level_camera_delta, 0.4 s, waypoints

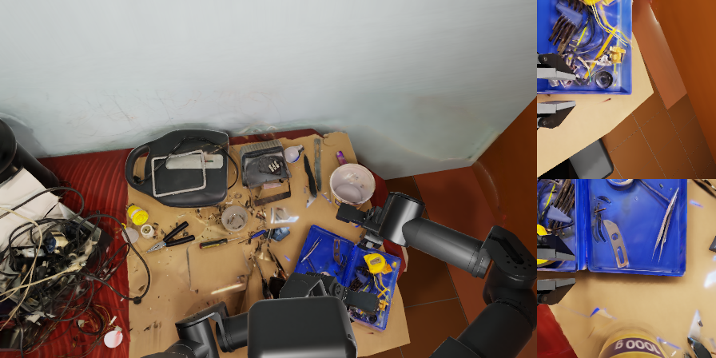R 293 1213 388, -11 99 4, 37 0 93, 22. L 232 1208 172, 49 85 -18, -34 0 -94, 26. Camera 1292, 0 89 45, 100 0 0

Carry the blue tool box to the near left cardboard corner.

R513498498501507499499 L500500500500500500499
